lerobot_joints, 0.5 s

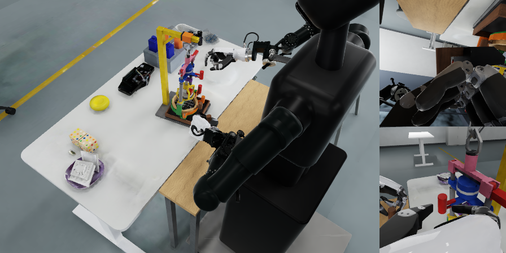R joints 52 -34 11 105 -51 -44 -17, 434 -45 278, 22 95 -20, 97 -23 -1, 26, tips -15 121 192, -16 173 200, -26 128 150, -48 134 143, -69 139 137. L joints -21 40 -21 -118 75 35 34, 317 87 164, 19 -95 -24, 95 24 -20, 19, tips 57 137 190, 60 178 201, 60 135 146, 80 139 136, 101 145 128. Camera -145 775 1143, 40 -48 -78, -77 -64 0
{"right_j1.pos": 52.4, "right_j2.pos": -34.4, "right_j3.pos": 10.6, "right_j4.pos": 105.0, "right_j5.pos": -51.4, "right_j6.pos": -43.6, "right_j7.pos": -17.2, "right_grip.pos": 27, "right_thumb_x.pos": -14.8, "right_thumb_y.pos": 120.5, "right_thumb_z.pos": 191.6, "right_index_x.pos": -16.1, "right_index_y.pos": 173.5, "right_index_z.pos": 200.3, "right_middle_x.pos": -26.3, "right_middle_y.pos": 127.5, "right_middle_z.pos": 149.7, "right_ring_x.pos": -47.7, "right_ring_y.pos": 133.9, "right_ring_z.pos": 143.5, "right_little_x.pos": -68.8, "right_little_y.pos": 139.3, "right_little_z.pos": 137.3, "left_j1.pos": -21.0, "left_j2.pos": 40.1, "left_j3.pos": -21.0, "left_j4.pos": -118.4, "left_j5.pos": 75.4, "left_j6.pos": 35.4, "left_j7.pos": 34.0, "left_grip.pos": 19, "left_thumb_x.pos": 57.3, "left_thumb_y.pos": 136.6, "left_thumb_z.pos": 190.4, "left_index_x.pos": 60.1, "left_index_y.pos": 178.4, "left_index_z.pos": 200.6, "left_middle_x.pos": 59.8, "left_middle_y.pos": 135.4, "left_middle_z.pos": 146.1, "left_ring_x.pos": 79.7, "left_ring_y.pos": 139.3, "left_ring_z.pos": 136.2, "left_little_x.pos": 100.6, "left_little_y.pos": 144.6, "left_little_z.pos": 128.3}

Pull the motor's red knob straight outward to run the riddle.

{"right_j1.pos": 46.7, "right_j2.pos": -32.1, "right_j3.pos": 16.7, "right_j4.pos": 104.5, "right_j5.pos": -57.2, "right_j6.pos": -40.9, "right_j7.pos": -20.9, "right_grip.pos": 33, "right_thumb_x.pos": -14.8, "right_thumb_y.pos": 120.6, "right_thumb_z.pos": 191.6, "right_index_x.pos": -16.1, "right_index_y.pos": 173.4, "right_index_z.pos": 200.3, "right_middle_x.pos": -26.3, "right_middle_y.pos": 127.5, "right_middle_z.pos": 149.7, "right_ring_x.pos": -47.7, "right_ring_y.pos": 133.9, "right_ring_z.pos": 143.5, "right_little_x.pos": -68.8, "right_little_y.pos": 139.3, "right_little_z.pos": 137.3, "left_j1.pos": -21.0, "left_j2.pos": 40.1, "left_j3.pos": -21.0, "left_j4.pos": -118.4, "left_j5.pos": 75.4, "left_j6.pos": 35.4, "left_j7.pos": 34.0, "left_grip.pos": 0, "left_thumb_x.pos": 57.3, "left_thumb_y.pos": 136.4, "left_thumb_z.pos": 190.4, "left_index_x.pos": 60.1, "left_index_y.pos": 178.0, "left_index_z.pos": 200.5, "left_middle_x.pos": 59.8, "left_middle_y.pos": 135.4, "left_middle_z.pos": 146.1, "left_ring_x.pos": 79.7, "left_ring_y.pos": 139.3, "left_ring_z.pos": 136.2, "left_little_x.pos": 100.6, "left_little_y.pos": 144.6, "left_little_z.pos": 128.3}
